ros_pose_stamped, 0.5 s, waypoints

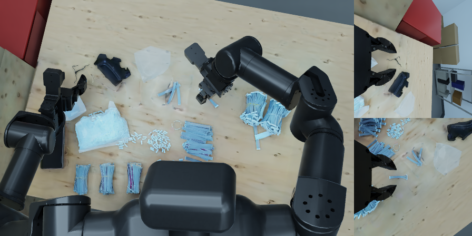R 394 -104 61, 0 1 -100, 58 -82 0, 56. L 465 354 63, 69 -12 -71, -17 -99 1, 57. Camera 87 19 1496, 16 -1 -99, -4 -100 0
right_pose: {position: {x: 0.3943, y: -0.1044, z: 0.0606}, orientation: {x: -0.953, y: -0.302, z: -0.002, w: 0.003}}
right_gripper: {position: 0.0555}
left_pose: {position: {x: 0.4646, y: 0.3540, z: 0.0629}, orientation: {x: 0.922, y: -0.077, z: 0.378, w: 0.036}}
left_gripper: {position: 0.0575}

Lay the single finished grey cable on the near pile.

right_pose: {position: {x: 0.3918, y: -0.1045, z: 0.0423}, orientation: {x: -0.954, y: -0.300, z: 0.000, w: 0.002}}
right_gripper: {position: 0.0563}
left_pose: {position: {x: 0.4491, y: 0.3522, z: 0.0983}, orientation: {x: 0.922, y: -0.078, z: 0.378, w: 0.036}}
left_gripper: {position: 0.0635}
